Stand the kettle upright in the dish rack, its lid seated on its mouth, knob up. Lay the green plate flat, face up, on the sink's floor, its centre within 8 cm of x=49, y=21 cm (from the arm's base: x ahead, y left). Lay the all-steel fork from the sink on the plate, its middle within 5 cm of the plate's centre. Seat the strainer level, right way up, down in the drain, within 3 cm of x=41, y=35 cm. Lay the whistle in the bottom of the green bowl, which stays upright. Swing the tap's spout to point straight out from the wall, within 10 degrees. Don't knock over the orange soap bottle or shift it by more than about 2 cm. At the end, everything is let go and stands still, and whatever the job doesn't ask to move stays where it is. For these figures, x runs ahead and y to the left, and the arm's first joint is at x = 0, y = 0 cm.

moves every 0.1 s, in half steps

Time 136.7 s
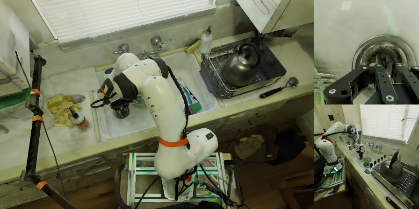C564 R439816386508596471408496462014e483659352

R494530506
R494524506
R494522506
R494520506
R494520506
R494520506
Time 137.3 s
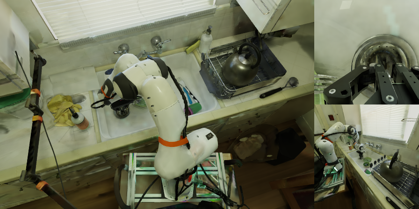C564 R439817387508596472408496462014e483660352

R496520506
R496516506
R496508506
R498502505
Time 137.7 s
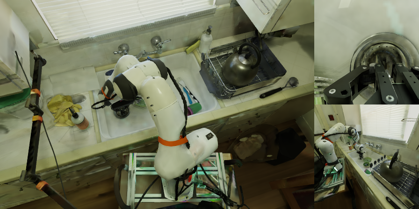C564 R439820387508596472408496462014e482662353

R498496505
R499494503
R501494502
R502496499
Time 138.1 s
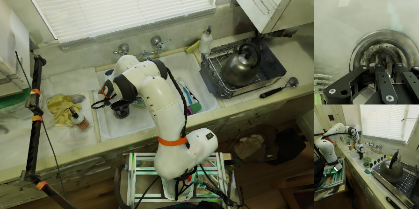C564 R438820387507596472408496462014e482663353

R504496499
R504496499
R504496499
R504496499
R504496499
R504496499499500498514
R504496499500500500511
R504496499500500500511
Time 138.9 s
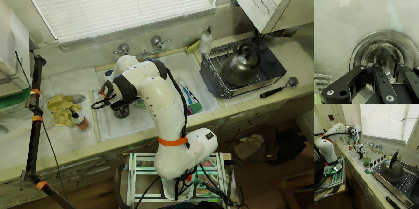C564 R438820388508596472408496462023e482663353

R504496499
R503496497
R503496497
R502498495
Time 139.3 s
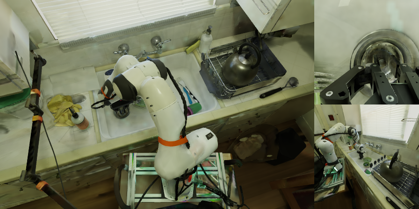C564 R438819388508596473408496462025e482663353

R502498495
R501498496
hold
hold
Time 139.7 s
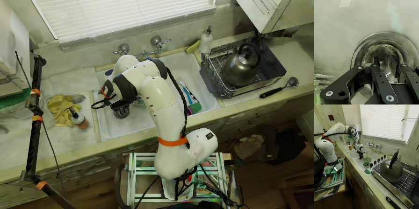C564 R439819387508596472408496462025e482662353

R496472508
R495446515
R495408515
R499380509
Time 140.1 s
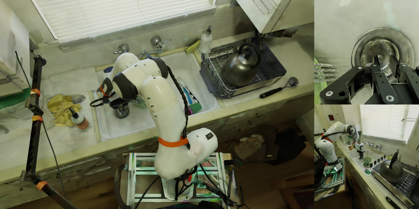C564 R437812390507596474408497461025e483657351

R503362501
R505354492
R506394487
R505438483494504500500
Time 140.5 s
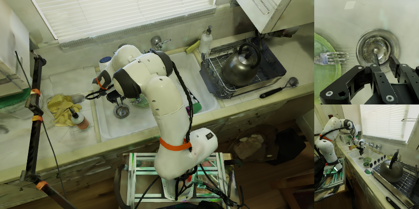C564 R438793392509596475408498460025e486645346

R502476482494504500500
R500500483494504500500
R498506488494504502500
R495504491494504502500
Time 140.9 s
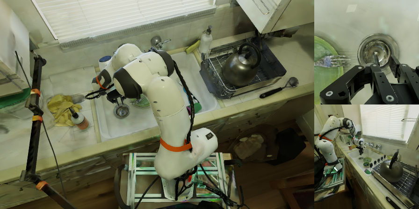C564 R439792390509596474408498460025e487642345

R492502496497504503500
R494502500
R494502502
R497504503
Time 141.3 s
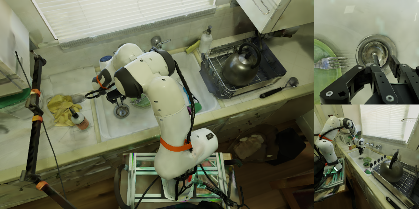C564 R438791389508596473408496461025e488642346

R496504501
R496504501
R496504501
R497504503
R497504503
R498502505
R498502505
R498500505
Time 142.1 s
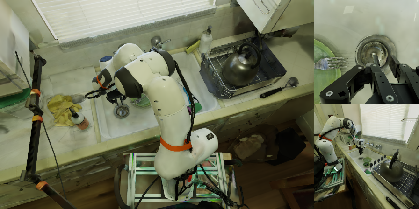C564 R438792389508596472408496461025e488643346

hold
hold
hold
hold
hold
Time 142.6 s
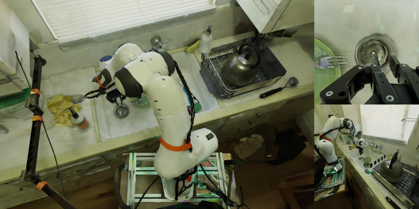C564 R438792389507596472408496461025e488643346

R505454509508502497486
R510406516518504496486
R514362527524506496479
R524332532527506492488
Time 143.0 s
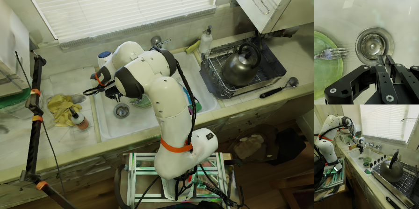C564 R436782394506597478407497463008e490638343

R536324536524504491488
R543330542522504490495
R546342551517504489500
R545352558514502491500
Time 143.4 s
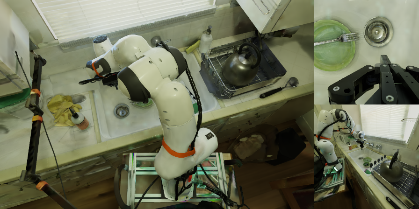C564 R438758403506599487406501465000e495626334

R545360565512502493500
R544362573512502493500
R562374577515504499500
R580382579515504505500
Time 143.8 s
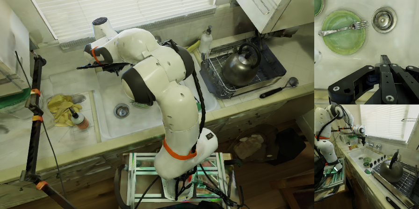C564 R442739414505600493405502469000e500621329

R595406563515504507500
R602424546512504509500
R580446522509502507500
R572470489506500504500
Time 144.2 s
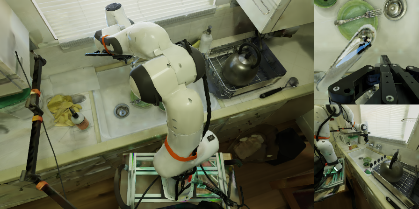C564 R454728424502600498404501472000e506617327

R569486466
R570494453
R578496450
R584494455
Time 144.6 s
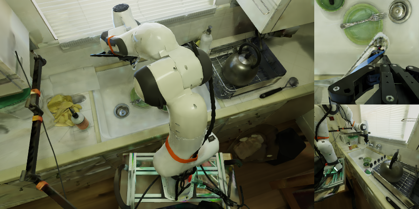C564 R462727421501600499404501472000e510614323

R596494454
R600494459
R598496464
R587496470
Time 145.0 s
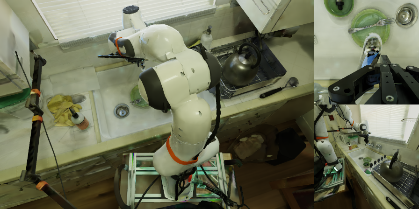C564 R473727419501600499404500472000e513611318

R580496475
R560496478
R546496481
R525480480
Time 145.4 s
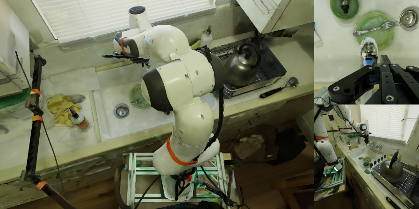C564 R478726418501600499404500472000e515610316

R511462479
R508436474503498501520
R507414466501498502520
R506396459500498500540
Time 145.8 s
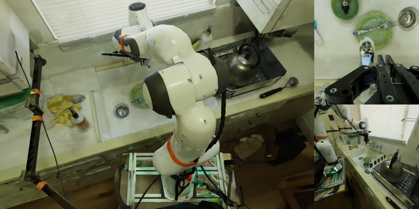C564 R478721417500600499404500472010e516609313

R510386456500498500539
R506414464500498500531
R504448471500498500522
R503480480500498500514
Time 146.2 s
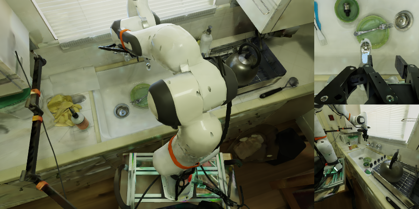C564 R479707413500600500404500472047e519606305

R503498484499498498505
R502502487
R502502487
R502502489
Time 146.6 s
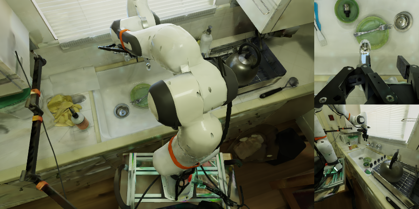C564 R478707412500600499404500471050e519606305

R503500490
R504498492
R504496494
R505496496
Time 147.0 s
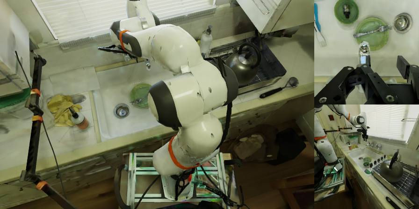C564 R478707411500600499404500471050e520606304

R504496499
R504498501
R503500503
R503502503
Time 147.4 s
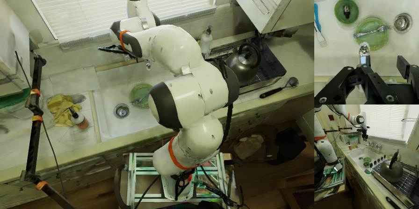C564 R479707411500600499404500471050e520606304

R503502503
R501502504
hold
hold
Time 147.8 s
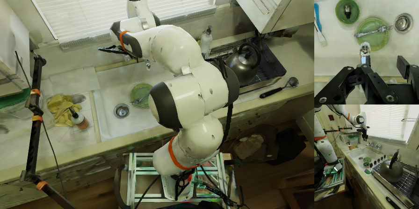C564 R479707411500600499404500471050e520606304

hold
hold
hold
hold
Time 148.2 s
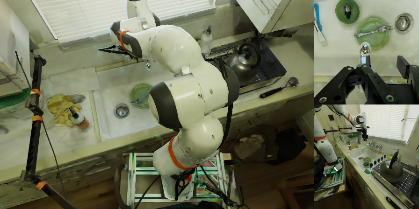C564 R479707411500600499404500471050e520606304

hold
hold
hold
hold
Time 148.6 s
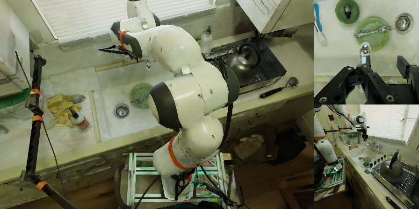C564 R479707411500600499404500471050e520606304

hold
hold
hold
hold
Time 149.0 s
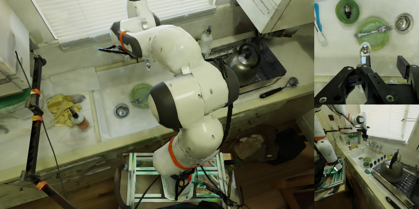C564 R479707411500600499404500471050e520606304

done
